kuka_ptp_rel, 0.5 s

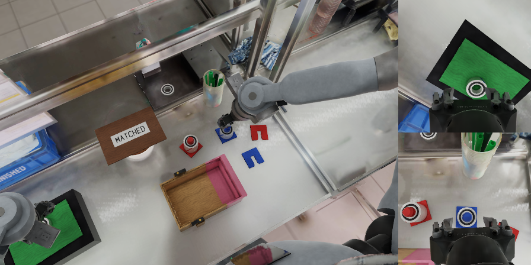R joints 34 46 -95 108 147 -22 51, 473 -188 105, 26 2 -97, 7 -100 0, 63. L joints -2 -3 52 -115 26 -13 75, 395 442 153, 19 17 -97, -67 74 -1, 64. Camera 129 85 988, 37 -17 -91, -42 -91 0

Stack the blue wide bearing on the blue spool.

R: PTP_REL {A1 0.45, A2 -0.70, A3 -0.31, A4 1.96, A5 -4.63, A6 -1.48, A7 -1.47}
R: GRIP(63.8)
L: PTP_REL {A1 0.83, A2 -0.07, A3 0.74, A4 2.32, A5 0.71, A6 0.23, A7 -1.33}
L: GRIP(64.4)
